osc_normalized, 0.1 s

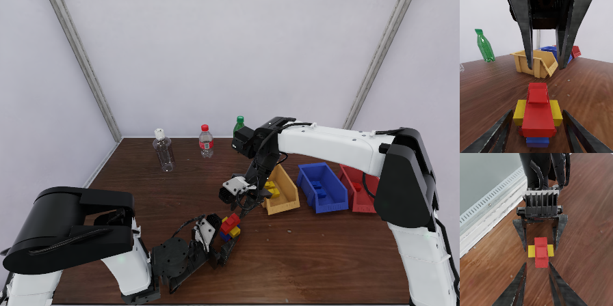R 225 -17 119, -41 43 -81, 74 67 -1, 32. L 208 13 50, 68 -72 -14, -72 -69 0, 71. Camera -80 6 575, 77 0 -63, 0 -100 0

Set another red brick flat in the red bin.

[-0.006, 0.016, -0.005, 0.005, 0.004, 0.006, 0.34, 0.000, 0.000, 0.000, 0.000, 0.000, 0.000, -0.55]
